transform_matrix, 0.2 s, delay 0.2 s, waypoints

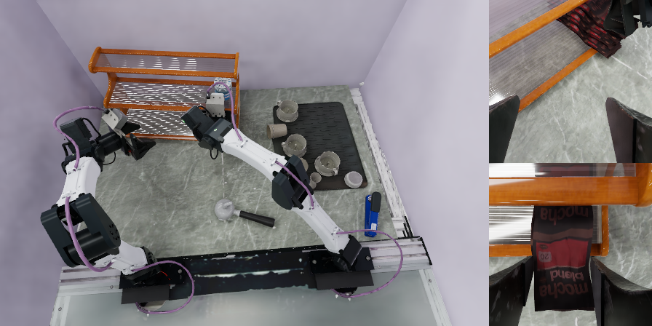R 474 75 125, 81 -13 -58, -15 -99 3, 57. L 411 311 202, 63 -74 -23, -76 -65 1, 87. Camera -100 17 957, 45 -3 -89, -7 -100 0
right matrix: 0.574 -0.145 0.806 0.474 -0.063 -0.989 -0.133 0.075 0.816 0.025 -0.577 0.125; gripper: 0.057
left matrix: 0.153 -0.760 0.632 0.411 -0.169 -0.650 -0.741 0.311 0.974 0.007 -0.228 0.202; gripper: 0.087

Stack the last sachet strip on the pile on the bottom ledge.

right matrix: 0.582 -0.119 0.805 0.482 -0.063 -0.993 -0.101 0.077 0.811 0.008 -0.585 0.122; gripper: 0.039
left matrix: 0.139 -0.761 0.634 0.412 -0.174 -0.649 -0.741 0.312 0.975 -0.008 -0.223 0.205
